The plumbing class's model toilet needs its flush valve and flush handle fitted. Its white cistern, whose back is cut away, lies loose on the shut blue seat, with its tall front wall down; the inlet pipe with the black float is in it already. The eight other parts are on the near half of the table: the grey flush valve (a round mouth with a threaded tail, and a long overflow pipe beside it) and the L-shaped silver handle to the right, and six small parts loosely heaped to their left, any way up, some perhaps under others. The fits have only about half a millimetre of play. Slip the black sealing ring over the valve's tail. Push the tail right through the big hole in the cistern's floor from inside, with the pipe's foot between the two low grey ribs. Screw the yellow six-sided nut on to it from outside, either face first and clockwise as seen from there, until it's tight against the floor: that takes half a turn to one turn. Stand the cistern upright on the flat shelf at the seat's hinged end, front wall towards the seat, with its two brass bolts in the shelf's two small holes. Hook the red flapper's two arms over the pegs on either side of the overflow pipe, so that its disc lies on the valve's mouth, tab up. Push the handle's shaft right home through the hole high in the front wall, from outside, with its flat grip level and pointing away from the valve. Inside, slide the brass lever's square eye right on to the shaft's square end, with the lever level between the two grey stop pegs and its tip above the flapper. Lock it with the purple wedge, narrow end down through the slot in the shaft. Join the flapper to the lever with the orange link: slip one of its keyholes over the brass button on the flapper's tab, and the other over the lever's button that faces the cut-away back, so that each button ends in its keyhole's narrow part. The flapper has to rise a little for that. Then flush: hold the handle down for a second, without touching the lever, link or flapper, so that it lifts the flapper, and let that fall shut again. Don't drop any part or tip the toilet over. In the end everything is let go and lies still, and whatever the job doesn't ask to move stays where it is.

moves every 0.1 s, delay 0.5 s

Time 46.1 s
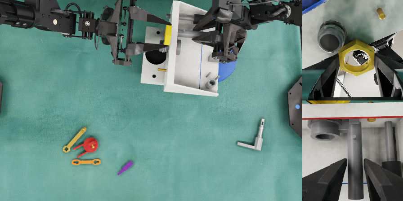C579 R530668326431572508513502599017 L515657321599502488511451586042

L486499501523500497490
L489501500522500498490
L491503499522500498490
L493505499523499498490
L494506498523499498490
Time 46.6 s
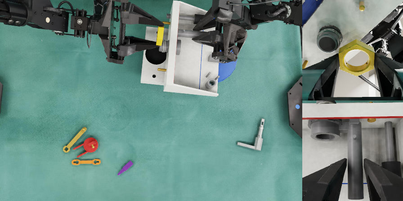C579 R530668326431572508513502599017 L511658321599503489510427568042

L495509498522500498490
L496512497521500499490
L496514496521500499490
L496515496521500499490
L496514496521500499490
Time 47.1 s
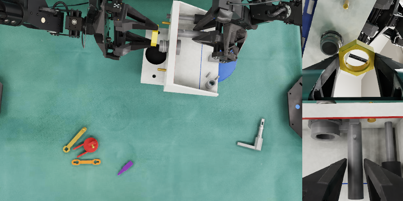C579 R530668326431572508513502599017 L508659321599503490507408538042

L496514495521500499490
L497514494521500500490
L497514494520501500490
L497511494514501500490
L499509496508500500490
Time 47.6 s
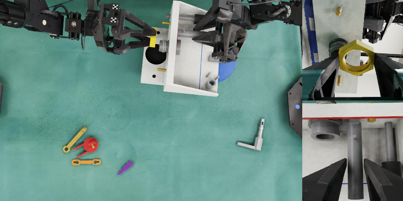C579 R530668326431572508513502599017 L508662322600502491502400501042

L502508496505500501490
L503506496504500501490
L502505496503501501490
L501503498
L500502499
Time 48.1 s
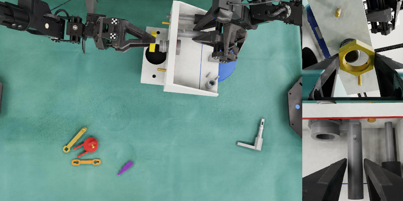C579 R530668326431572508513502599017 L508665321600502492500403477042

L499503499
L499503499
L500502498
L500502498
hold
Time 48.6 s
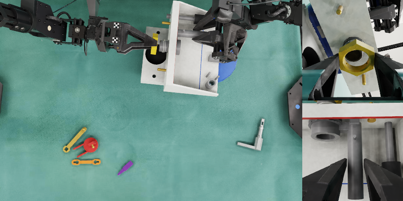C579 R530668326431572508513502599017 L509666320600502491500403474042

hold
hold
hold
hold
hold
L500502500500499497490
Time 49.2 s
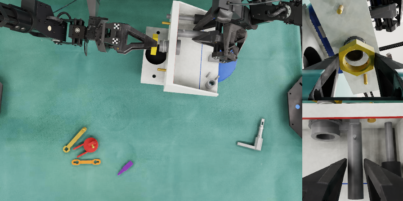C579 R530668326431572508513502599017 L509667320600503491500404473042

L501503501501498494490
L501503500500498495490
hold
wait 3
L501499501
L502500500
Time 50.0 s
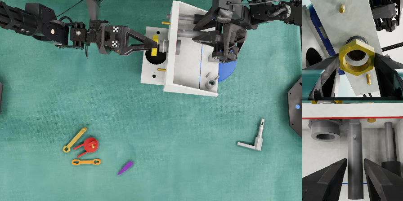C579 R530668326431572508513502599017 L509668319600498493496404472042

L504499500
L505499500
L506499500
L506499501
L507499500
L508499500
L508499500
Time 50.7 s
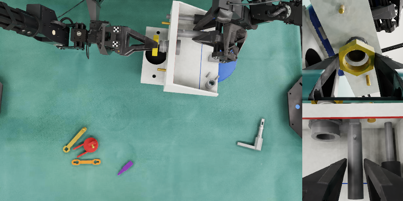C579 R530668326431572508513502599017 L510668319600497493496404472042

L508499500
L506499500
L504499501
L502499501
hold
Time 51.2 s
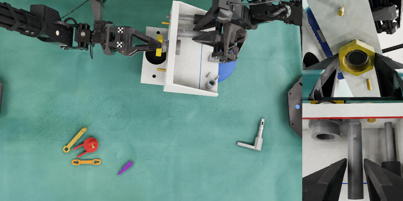C579 R530668326431572508513502599017 L512668319600497493496404472042

hold
hold
hold
hold
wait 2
L500499500500501501490
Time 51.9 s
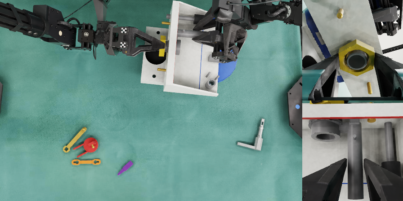C579 R530668326431572508513502599017 L513668319600497493496404472042

L501498500500502501490
L501498500509502500490
L501498499518501499490
L501498499523500498490
L500498500524500498490
L500498500524500498490
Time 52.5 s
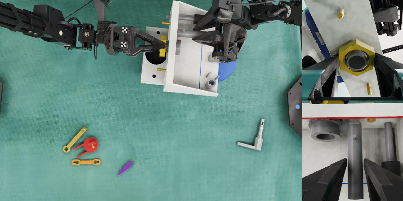C579 R530668326431572508513502599017 L514668319600498493496404473042

L499498499524500498490
L500498500524500498490
L501498499524500499490
L501499499516500499490
L501498499508500500490
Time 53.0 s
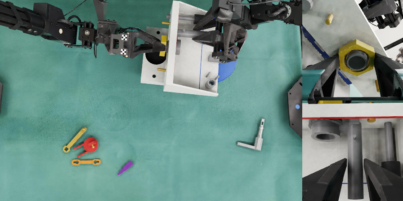C579 R530668326431572508513502599017 L514668319600498491494415448042

hold
hold
L500500500500500500490
L500500500
hold
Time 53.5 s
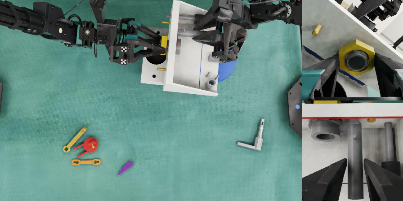C579 R530668327431572508514502599017 L514668320600498491492434425042

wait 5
L500500500509500499490
L500499500517501498490
L500499500522500498490
L500499499522500498490
L500499499523500498490
L499499499523499498490
L499499499522499498490
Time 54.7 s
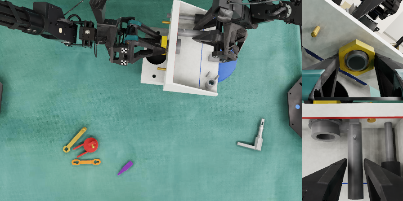C579 R530668327431572508514502599017 L514668320600498491492442419042

L499499499522499498490
L499499499522499498490
L499500499522499498490
L499499499522499498490
L499499499521499498490
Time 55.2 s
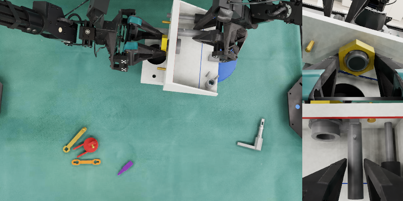C579 R530668327431572508514502599017 L514667320600498491490472404042

L499500499521499498490
L499500498521499498490
L499499499521498497490
L499499499521498497490
L499500499521499498490
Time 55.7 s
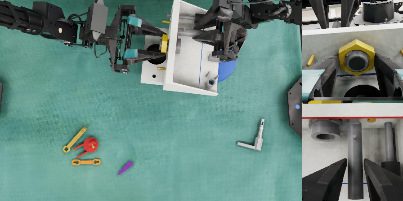C579 R530668327431572509514502599017 L514667320600498490491509401042

L499500498521499498490
L499499499521499497490
L499499499520499497490
L499500499520499498490
L498500500520498497490
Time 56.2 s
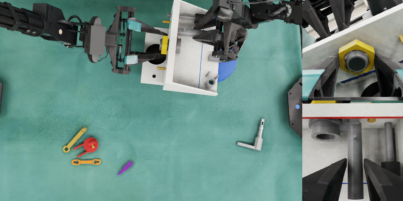C579 R530668327431572509514502599017 L515667320600497491493548413042

L499500499520498497490
L499500499520498497490
L499501500520499497490
L499500500520499497490
L499500500519499497490
